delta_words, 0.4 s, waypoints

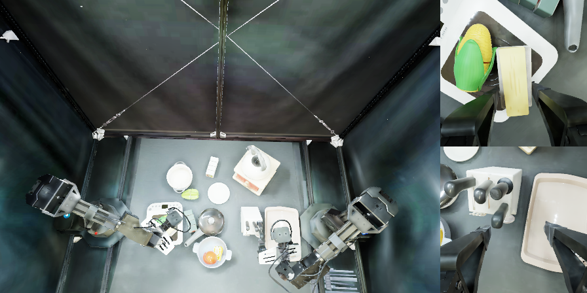R 211 1071 121, -16 76 63, 98 7 17, 63. L -197 1150 142, 12 98 15, 69 2 -72, 36. Camera 1225, 2 90 43, 100 -2 0

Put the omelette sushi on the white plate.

R right 0 tipaway 0 L right 57 up 35 away 46 tipnear 1 ccw 1 tipright 1 close 36
